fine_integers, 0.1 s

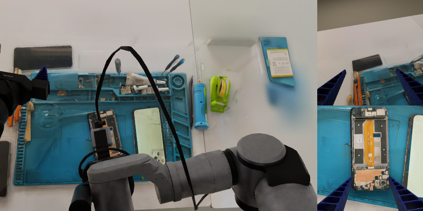R 257 40 19, 37 9 -93, 22 -98 -1, 74. L 442 223 220, 81 -12 -57, -16 -99 -3, 103. Camera 166 -2 861, 28 -10 -96, -2 -100 10
25709,3967,1875,-30185,-3306,-5920,7362,44217,22320,21983,27318,-2505,14350,10340

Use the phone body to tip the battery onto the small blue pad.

25617,3978,1666,-30180,-3295,-5926,5544,44217,22320,21983,27318,-2505,14350,10340
